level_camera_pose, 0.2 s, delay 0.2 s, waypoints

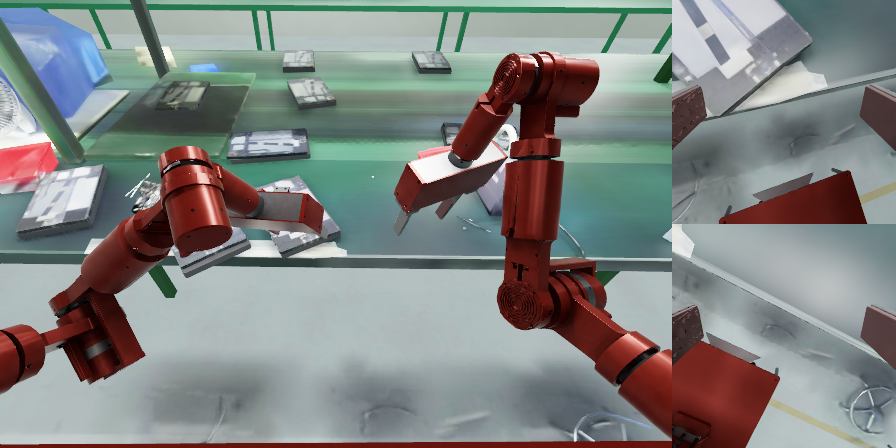R 165 430 443, -12 97 23, 90 1 44, 94. L -68 444 427, 29 82 49, 95 -18 -27, 94. Base. Head 0 45. Camera 560, 0 71 71, 100 0 0
R541607361488597523590501544094 L483611357529582549595482473094 B500500500 E500500

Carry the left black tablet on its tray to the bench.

R539606365485596525592505538094 L483610361533580550594477475094 E500499
